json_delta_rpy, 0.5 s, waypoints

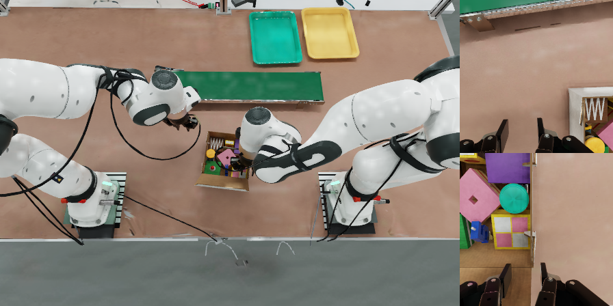R 39 -96 126, -19 2 -98, -11 -99 1, 40. L 222 158 144, 4 0 -100, -14 -99 -1, 39. Camera -224 -12 1124, 33 -2 -95, -1 -100 1

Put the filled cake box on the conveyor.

{"right": {"position": {"x": 9.1, "y": -7.0, "z": -3.3}, "rotation": {"roll": 0.1, "pitch": -1.4, "yaw": -1.0}, "grip": 0.45}, "left": {"position": {"x": -12.1, "y": -65.9, "z": -18.3}, "rotation": {"roll": -0.2, "pitch": 2.5, "yaw": 1.0}}}
